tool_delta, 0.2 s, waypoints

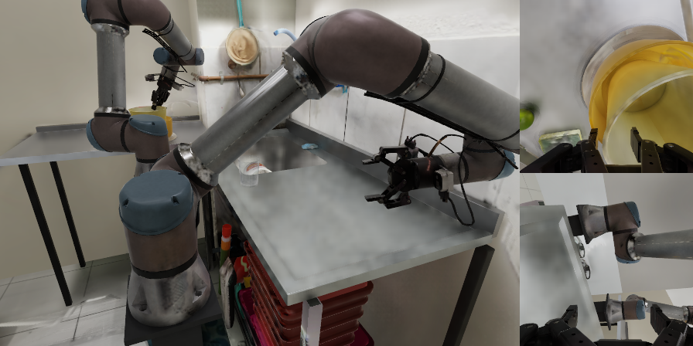R 254 291 657, -98 18 7, -17 -98 14, 88. L -546 263 1550, -46 89 -3, -18 -12 -98, 44. Camera 442, 0 38 92, 100 0 0

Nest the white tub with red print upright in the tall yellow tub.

R500501500500499500500 L500501466500500500499
